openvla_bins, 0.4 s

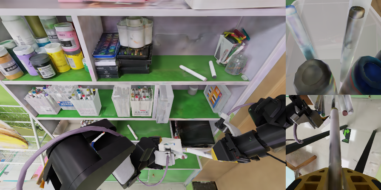R 239 198 415, -51 62 60, 86 30 41, 14. L 86 258 612, 64 2 77, 11 99 -12, 76. Camera 605, 0 -73 -68

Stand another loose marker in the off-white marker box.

122 132 141 128 129 128 0 128 128 128 128 128 128 93
